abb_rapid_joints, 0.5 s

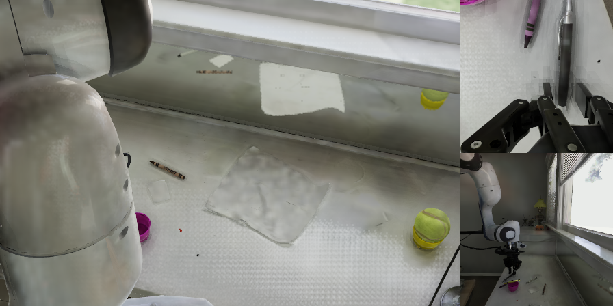R joints 11 14 18 -147 -18 159 -5, 373 223 24, -1 -3 -100, -78 63 -2, 32. Camera -192 -139 873, 67 4 -74, 6 -100 0
MoveAbsJ [10.9,14.3,17.5,-147.4,-18.1,158.9,-5.3], vmax, fine, tool0;
g_MoveTo 31.8;

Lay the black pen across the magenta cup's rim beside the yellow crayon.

MoveAbsJ [12.1,16.3,16.2,-146.8,-19.0,161.5,-4.4], vmax, fine, tool0;
g_MoveTo 32.4;
